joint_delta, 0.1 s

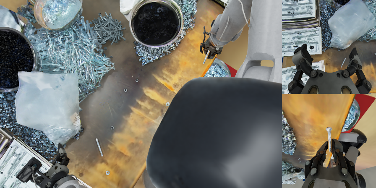R joints 50 -38 -127 -112 115 -2 1, 134 -500 66, 0 -1 -100, -99 -11 0, 11. L joints 88 -84 -94 -126 78 -7 -64, 462 255 256, 81 -9 -58, -12 -99 -1, 121. Camera 202 30 1071, 11 -18 -98, -86 -51 0

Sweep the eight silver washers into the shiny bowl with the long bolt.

R478485546457474500453495
